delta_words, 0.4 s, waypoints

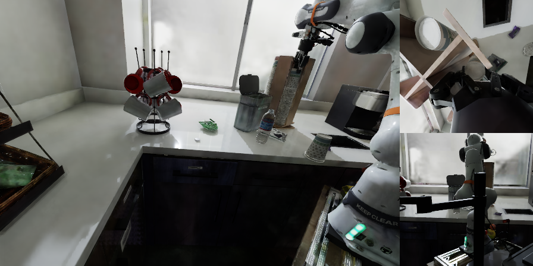R 606 2 1062, 10 97 22, -13 23 -96, 60. Camera 392, 5 42 91, 99 -11 0

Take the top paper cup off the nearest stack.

R left 11 up 164 near 31 tipaway 12 cw 1 tipright 4 open 1
